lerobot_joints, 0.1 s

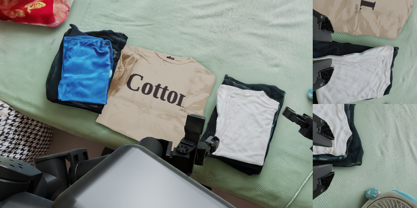R joints -12 -82 36 -108 -103 26 -23, 440 -393 170, 54 10 -84, -3 -99 -14, 34. L joints 0 14 -57 -120 69 26 71, 265 -119 151, 50 -31 -81, -3 -94 34, 34. Camera 158 23 935, 21 7 -98, 32 -95 0
{"right_j1.pos": -12.4, "right_j2.pos": -82.1, "right_j3.pos": 35.9, "right_j4.pos": -108.3, "right_j5.pos": -102.8, "right_j6.pos": 25.9, "right_j7.pos": -22.9, "right_grip.pos": 41, "left_j1.pos": -0.5, "left_j2.pos": 13.7, "left_j3.pos": -56.9, "left_j4.pos": -119.7, "left_j5.pos": 68.6, "left_j6.pos": 25.6, "left_j7.pos": 71.4, "left_grip.pos": 42}

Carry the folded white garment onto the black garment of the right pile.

{"right_j1.pos": -10.2, "right_j2.pos": -86.5, "right_j3.pos": 35.9, "right_j4.pos": -111.3, "right_j5.pos": -104.7, "right_j6.pos": 22.9, "right_j7.pos": -21.9, "right_grip.pos": 42, "left_j1.pos": 0.1, "left_j2.pos": 16.5, "left_j3.pos": -55.3, "left_j4.pos": -123.7, "left_j5.pos": 70.9, "left_j6.pos": 26.7, "left_j7.pos": 72.5, "left_grip.pos": 43}
